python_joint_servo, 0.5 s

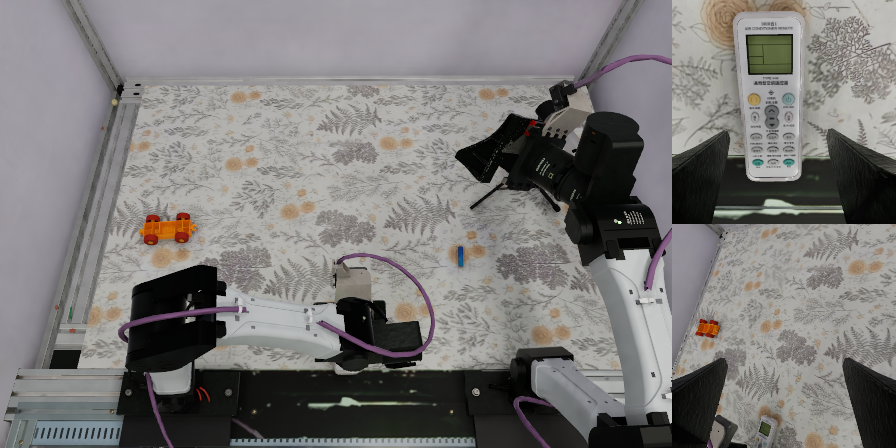R joints 3 56 62 -27 -28 24, 294 -199 325, 80 51 -31, 30 -79 -53, 85. L joints -84 101 64 -50 -30 -85, 84 5 43, 51 2 -86, 3 -100 -1, 70. Camera -184 21 976, 48 1 -88, 0 -100 -1
right.servo_j([0.046, 0.982, 1.089, -0.477, -0.488, 0.418])
right.gripper.move(0.085)
left.servo_j([-1.474, 1.764, 1.110, -0.880, -0.524, -1.492])
left.gripper.move(0.070)

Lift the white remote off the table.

left.servo_j([-1.475, 1.788, 1.051, -0.803, -0.523, -1.495])
